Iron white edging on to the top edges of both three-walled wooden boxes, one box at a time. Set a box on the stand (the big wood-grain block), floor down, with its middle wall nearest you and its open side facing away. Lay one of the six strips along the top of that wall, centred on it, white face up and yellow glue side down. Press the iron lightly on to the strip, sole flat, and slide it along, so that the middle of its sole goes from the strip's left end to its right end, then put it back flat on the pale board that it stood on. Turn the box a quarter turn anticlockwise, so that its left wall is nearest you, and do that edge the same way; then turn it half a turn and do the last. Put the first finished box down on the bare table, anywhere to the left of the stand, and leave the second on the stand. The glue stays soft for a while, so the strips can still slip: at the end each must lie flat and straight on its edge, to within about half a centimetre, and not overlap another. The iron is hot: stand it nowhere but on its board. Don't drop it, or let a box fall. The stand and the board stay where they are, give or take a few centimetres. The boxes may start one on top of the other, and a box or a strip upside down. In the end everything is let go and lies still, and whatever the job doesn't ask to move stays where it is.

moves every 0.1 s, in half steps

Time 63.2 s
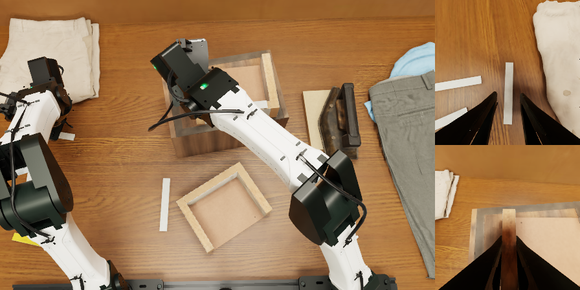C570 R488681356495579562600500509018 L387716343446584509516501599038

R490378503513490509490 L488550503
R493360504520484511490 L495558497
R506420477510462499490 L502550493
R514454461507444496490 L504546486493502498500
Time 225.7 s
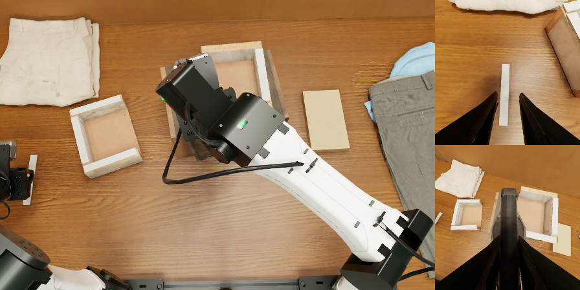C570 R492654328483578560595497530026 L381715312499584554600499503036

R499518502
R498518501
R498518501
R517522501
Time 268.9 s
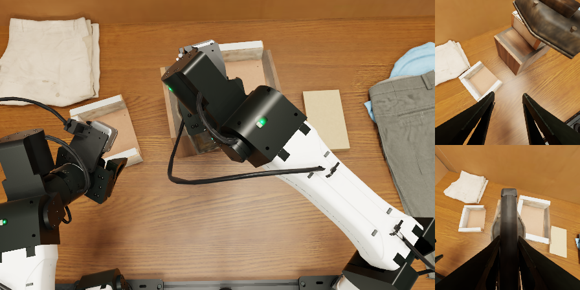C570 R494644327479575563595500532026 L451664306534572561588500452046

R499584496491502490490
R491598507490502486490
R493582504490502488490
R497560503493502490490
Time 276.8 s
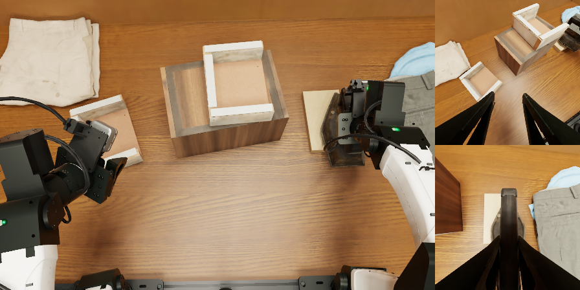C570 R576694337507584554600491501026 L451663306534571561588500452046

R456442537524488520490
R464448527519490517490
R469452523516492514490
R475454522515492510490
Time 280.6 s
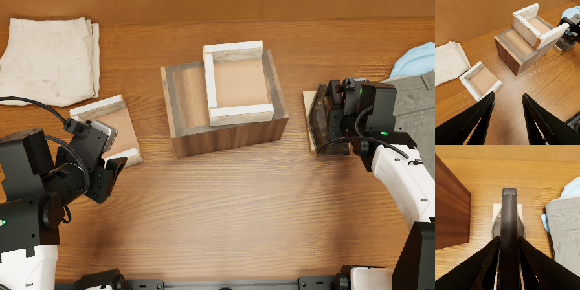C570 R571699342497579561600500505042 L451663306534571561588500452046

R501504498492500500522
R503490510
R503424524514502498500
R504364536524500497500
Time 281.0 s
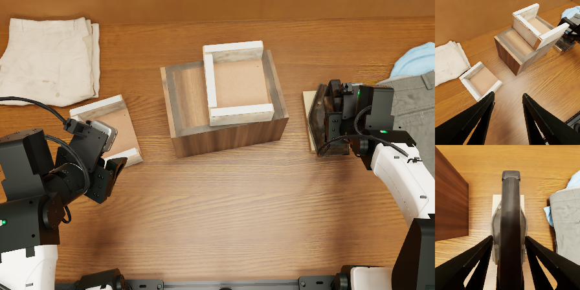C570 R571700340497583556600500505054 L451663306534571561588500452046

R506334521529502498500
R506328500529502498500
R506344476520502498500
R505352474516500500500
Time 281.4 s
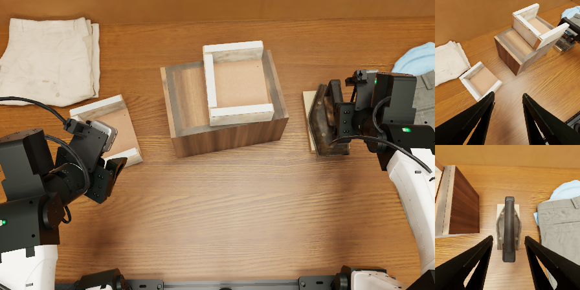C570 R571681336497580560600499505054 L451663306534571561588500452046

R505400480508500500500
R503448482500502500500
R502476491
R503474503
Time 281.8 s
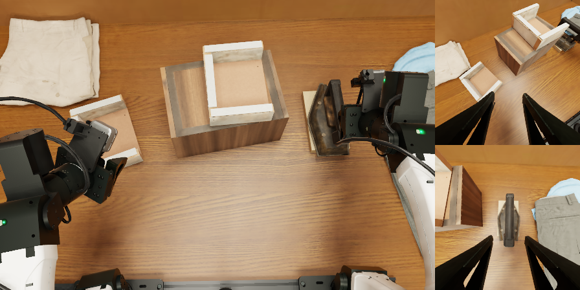C570 R571676332497582557600499506054 L451663306534571561588500452046

R503468512508502500500
R503468512508502500500
R503468512508502500500
R503468512508502500500
R505472509508502500500
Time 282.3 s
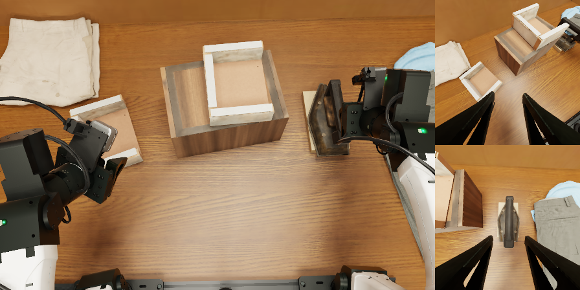C570 R571674333497581558600499506054 L451663306534571561588500452046

R504482505506502500500
R503490503
R502490501
R502490501
R502492501
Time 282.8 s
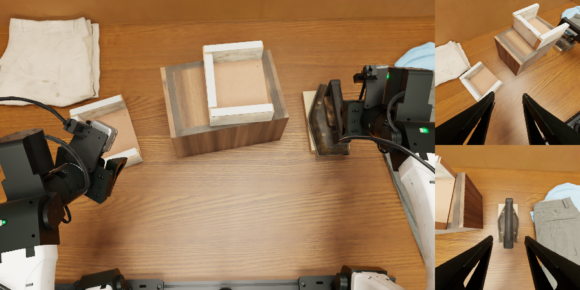C570 R572673333498581559600499505054 L451663306534571561588500452046

R502494501
R500496500
hold
hold
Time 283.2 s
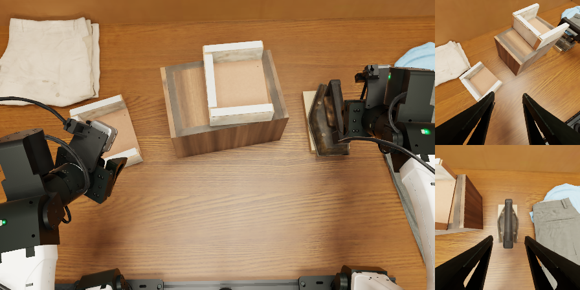C570 R572672333498580560600499505054 L451663306534571561588500452046

hold
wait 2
L490524509497512503500
L479546521491526507500
L463568546489546513508
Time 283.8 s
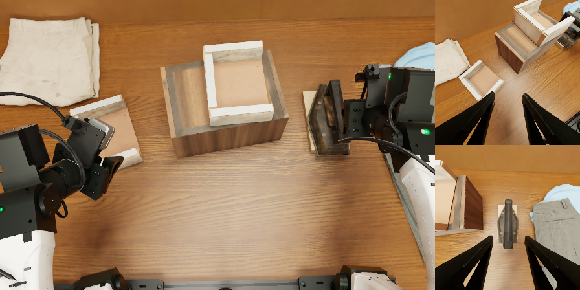C570 R572672333498580560600499505054 L448668309535575556585499448048

L456572564493564519508
L451582570496576522508
L450596566496582522505
L463606554500582523505
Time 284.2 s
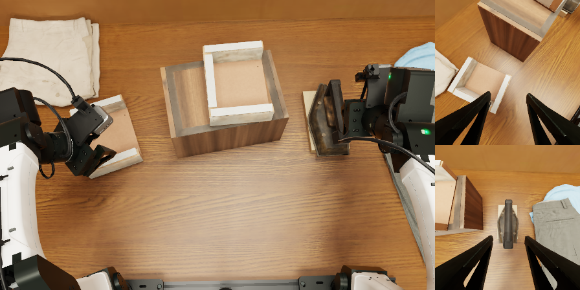C570 R572672333498580560600499505054 L439686320545583532564495423059

L474614547504578522500
L494602514505562517500
L507592490503546512500
L511558480500528508500
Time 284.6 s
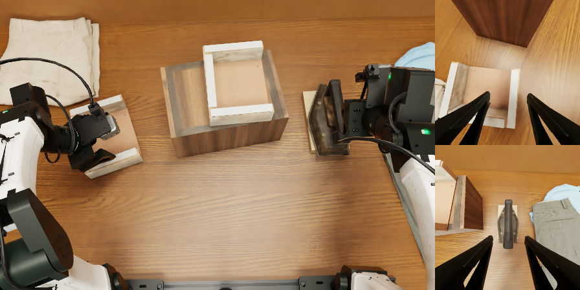C570 R572672333498580560600499505054 L436701323547586520540500408061

L514540477495518504500
L511522487496510501500
L509518489496506501500
L509518489496504501500
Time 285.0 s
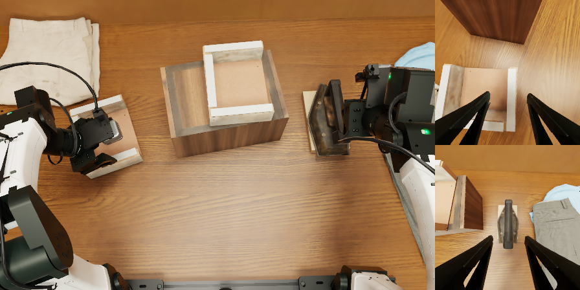C570 R572672333498580560600499505054 L437703322547586519536501407061

L509518489494504500500
L507514490
L505508495
L505504495
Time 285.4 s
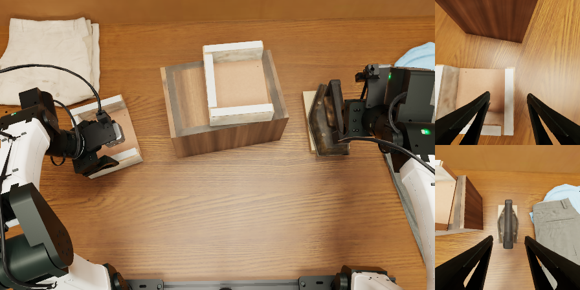C570 R572672333498580560600499505054 L438705322547587517535499406061

L503502497
hold
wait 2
L501520498500500500494
L501540498500500500494
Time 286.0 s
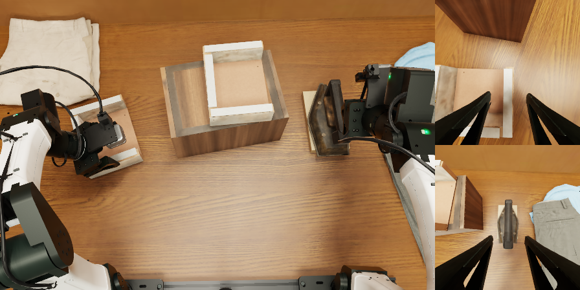C570 R572672333498580560600499505054 L438707321547587516535499406057

L503556497500500500489
L505560495500500500492
L503548495
L501538498
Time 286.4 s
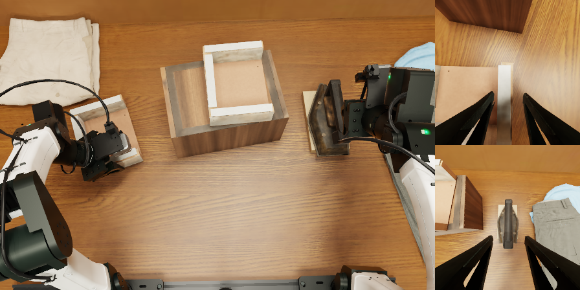C570 R572672333498580560600499505054 L438716320547587516534499406048

L501520502
L501508502
hold
L499498504
L499498504
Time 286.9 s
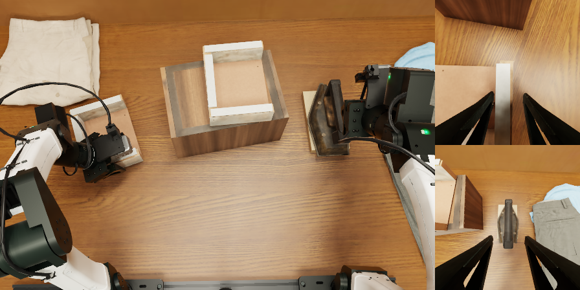C570 R572672333498580560600499505054 L439718320547587516534498406048

hold
hold
hold
hold
L496494514502500501487
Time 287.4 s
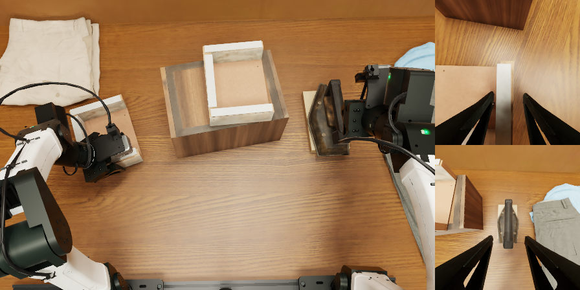C570 R572672333498580560600499505054 L439718320547587516534499406044

L491486526505500503487
L491486526505500503473
L491488521505500503479
L494490514504500501491
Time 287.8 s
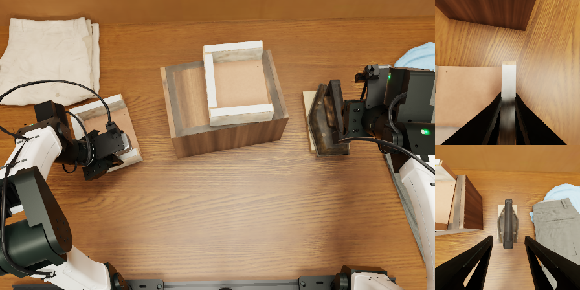C570 R572672333498580560600499505054 L438718321547587516534500406018

L494492514
L494492514
L494490514
L494492514504500501506
L495492512
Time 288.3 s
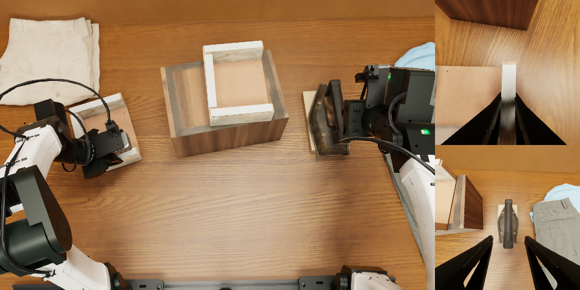C570 R572672333498580560600499505054 L438718322546587517534500406018

L496492509
L498492507
L499492504502500501529
L499492504502500501529
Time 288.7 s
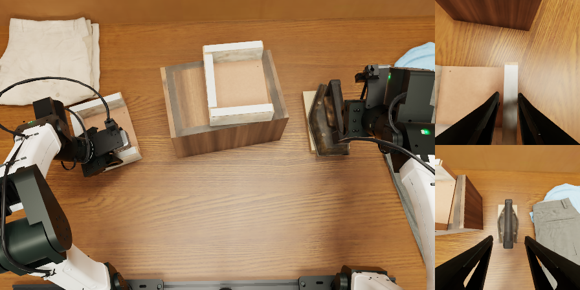C570 R572672333498580560600499505054 L437717324546587518534501406039

L500496500500500500515
L503500495
L501500496
L501500496
L501500496
L503500495
L497460505507500502500
L493422512511500503500
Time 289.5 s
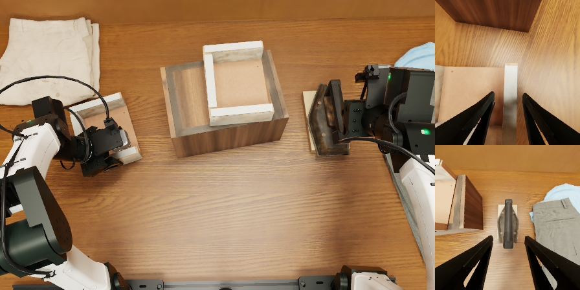C570 R572672333498580560600499505054 L437714323546587518534501406046

L485396513514500504500
L478394510512500505500
L486442487498500499500
L490484474488500495500
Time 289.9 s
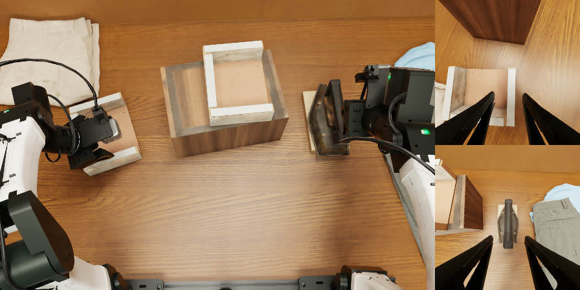C570 R572672333498580560600499505054 L436700322545587519534503406046

L496506478491502496500
L496508493
L496508499
L496508499
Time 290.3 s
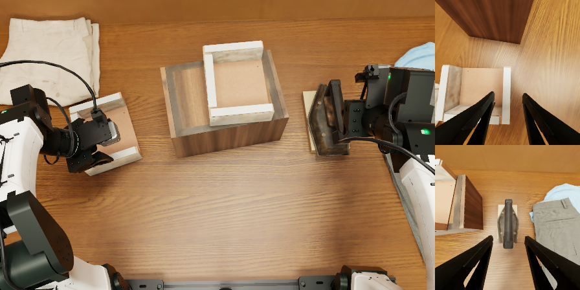C570 R572672333498580560600499505054 L436700321546587517533501406046

L496508499
L496508499
L496508499
L498508499
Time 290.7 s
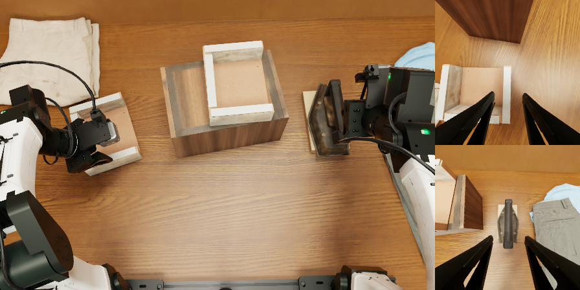C570 R572672333498580560600499505054 L436700321546587517533501406046

L499506498
L500504500
hold
hold
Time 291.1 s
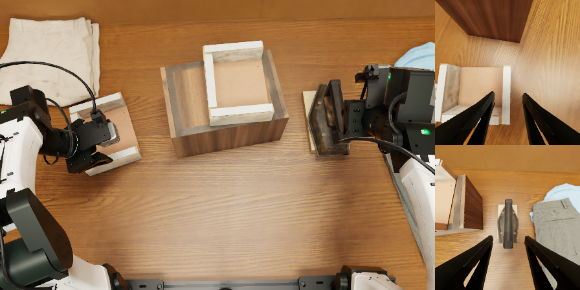C570 R572672333498580560600499505054 L436701321546587516533500406046

hold
hold
hold
hold
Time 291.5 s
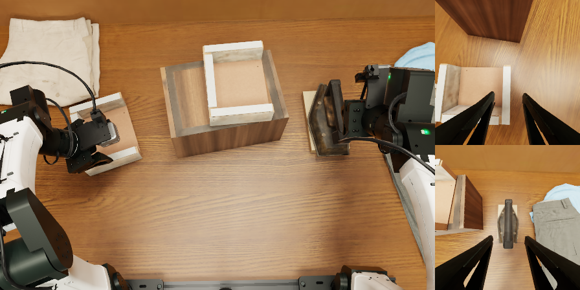C570 R572672333498580560600499505054 L436701321546587516533500406046

hold
hold
hold
hold
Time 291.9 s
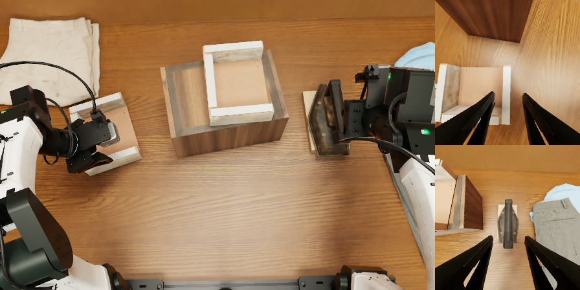C570 R572672333498580560600499505054 L436701321546587516533500406046

hold
hold
hold
hold
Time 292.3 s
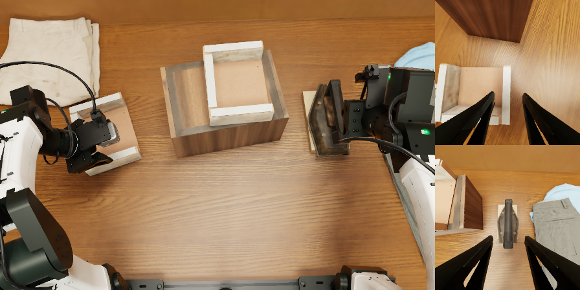C570 R572672333498580560600499505054 L436701321546587516533500406046

done
